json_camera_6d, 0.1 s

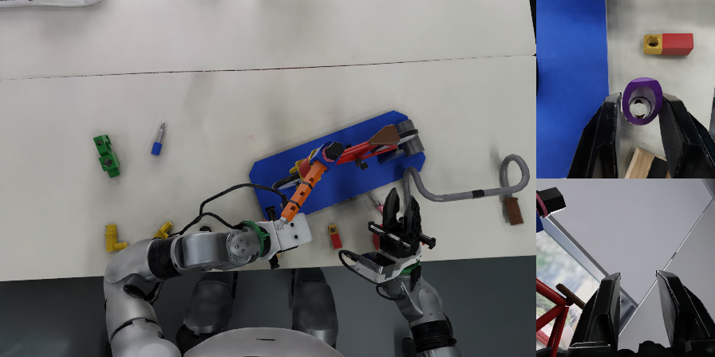R 198 30 662, -14 -82 -56, 63 36 -69, 23. L 56 95 813, 67 -7 73, 28 95 -16, 21. Camera 862, -1 -15 -99
{"right": {"position": [0.198, 0.030, 0.662], "rotation": [-0.763, 0.448, -0.466, 0.631, 0.357, -0.689], "gripper": 0.023}, "left": {"position": [0.056, 0.095, 0.813], "rotation": [0.682, -0.318, -0.658, 0.283, 0.945, -0.163], "gripper": 0.021}}

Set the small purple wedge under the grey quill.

{"right": {"position": [0.198, 0.030, 0.662], "rotation": [-0.761, 0.450, -0.467, 0.633, 0.357, -0.687], "gripper": 0.024}, "left": {"position": [0.063, 0.098, 0.816], "rotation": [0.693, -0.298, -0.656, 0.256, 0.953, -0.163], "gripper": 0.000}}
